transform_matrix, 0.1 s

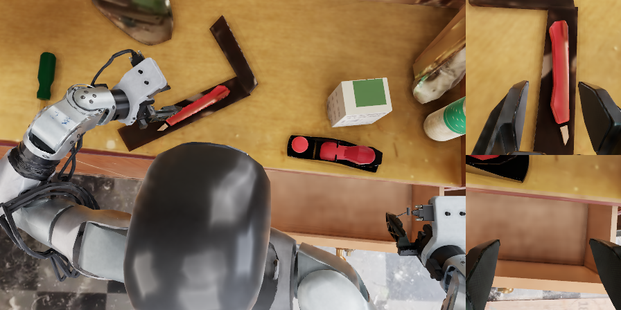R 95 -320 253, 54 6 -84, 11 -99 0, 71. L 253 126 244, 39 -60 -70, -81 -58 5, 42. Camera 64 -13 863, 16 2 -99, 13 -99 0
right matrix: 0.834 0.114 0.541 0.095 0.095 -0.994 0.062 -0.320 0.544 0.000 -0.839 0.253; gripper: 0.071
left matrix: 0.434 -0.811 0.392 0.253 -0.548 -0.583 -0.599 0.126 0.715 0.045 -0.698 0.244; gripper: 0.042

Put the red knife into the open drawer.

right matrix: 0.833 0.113 0.541 0.095 0.095 -0.994 0.062 -0.320 0.544 0.000 -0.839 0.253; gripper: 0.070
left matrix: 0.427 -0.816 0.390 0.255 -0.570 -0.578 -0.584 0.110 0.702 0.027 -0.712 0.224; gripper: 0.036
